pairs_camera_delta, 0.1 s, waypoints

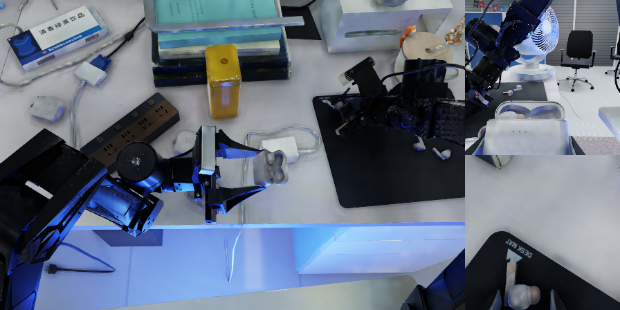R 228 -99 804, -46 -18 87, 78 -54 30, 35. L 41 25 636, 100 -6 -7, 2 90 -44, 59. Camera 688, 3 -44 -90

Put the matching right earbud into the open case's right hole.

R: position x=+0 y=+1 z=+1 rotation rx=-0.2 ry=+0.2 rz=-0.3 grip=+1 | L: position x=+0 y=+0 z=+0 rotation rx=-0.1 ry=+0.0 rz=+0.0 grip=-40
